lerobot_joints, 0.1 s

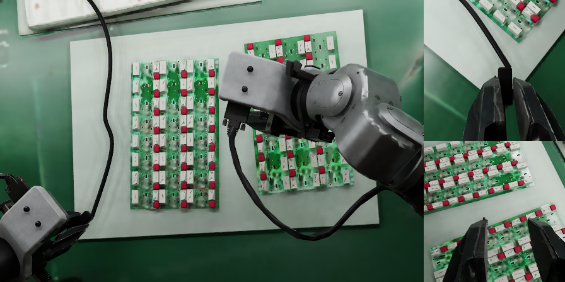R joints -48 -3 32 2 -4 66 38, 298 78 66, 26 62 -74, 92 -40 -1, 35. L joints 14 78 2 15 -28 -2 -60, 196 306 47, 29 -48 -83, -83 -55 2, 11. Camera 139 -28 873, 15 19 -97, -14 -97 -21
{"right_j1.pos": -47.8, "right_j2.pos": -2.6, "right_j3.pos": 32.2, "right_j4.pos": 1.8, "right_j5.pos": -3.5, "right_j6.pos": 65.8, "right_j7.pos": 38.4, "right_grip.pos": 44, "left_j1.pos": 13.7, "left_j2.pos": 77.6, "left_j3.pos": 2.1, "left_j4.pos": 14.6, "left_j5.pos": -28.4, "left_j6.pos": -1.7, "left_j7.pos": -59.9, "left_grip.pos": 14}

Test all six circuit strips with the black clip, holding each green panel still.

{"right_j1.pos": -48.4, "right_j2.pos": -2.5, "right_j3.pos": 32.1, "right_j4.pos": 1.7, "right_j5.pos": -3.4, "right_j6.pos": 65.4, "right_j7.pos": 38.9, "right_grip.pos": 45, "left_j1.pos": 14.9, "left_j2.pos": 76.5, "left_j3.pos": 6.5, "left_j4.pos": 20.8, "left_j5.pos": -31.2, "left_j6.pos": 1.1, "left_j7.pos": -59.1, "left_grip.pos": 0}
